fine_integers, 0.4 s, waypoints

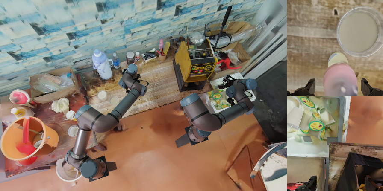R 298 -767 226, 46 2 -89, -4 100 0, 88. L 629 -53 115, 18 1 -98, -7 100 0, 86. Camera -83 74 1511, 36 -12 -93, -32 -95 0
29764,-76735,22566,-542,26576,196,8760,62890,-5339,11547,-1018,29619,110,8619

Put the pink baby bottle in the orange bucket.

29772,-76792,22501,-460,26566,212,8756,63143,-5212,10747,-1018,29619,110,4644
